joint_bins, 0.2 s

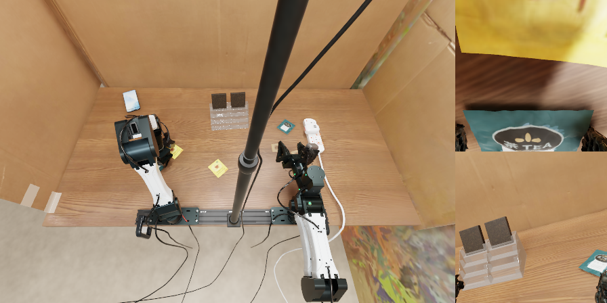R joints 0 2 1 0 -9 20, 242 -220 202, 99 15 -3, 13 -93 -35, 86. L joints 16 112 64 -54 -12 45, 262 362 14, -25 14 -96, -50 -86 1, 74. Camera -170 41 899, 48 -1 -88, -1 -100 1

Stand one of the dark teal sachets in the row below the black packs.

128 128 128 128 128 128 255 129 128 129 127 129 129 187
